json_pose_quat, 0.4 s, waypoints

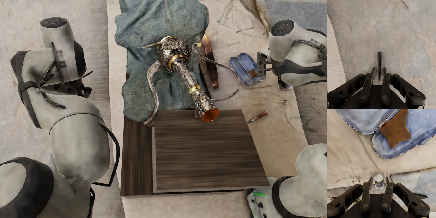R 461 -624 23, -9 -49 -86, 98 -18 0, 46. L 378 245 19, -24 6 -97, 23 97 0, 30. Camera -1 -2 885, 37 -10 -92, -4 -100 9
{"right": {"position": [0.461, -0.624, 0.023], "rotation": [0.166, 0.741, 0.620, -0.200], "gripper": 0.046}, "left": {"position": [0.378, 0.245, 0.019], "rotation": [0.123, -0.114, -0.986, -0.017], "gripper": 0.030}}

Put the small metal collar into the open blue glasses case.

{"right": {"position": [0.452, -0.626, 0.072], "rotation": [0.141, 0.748, 0.626, -0.170]}}
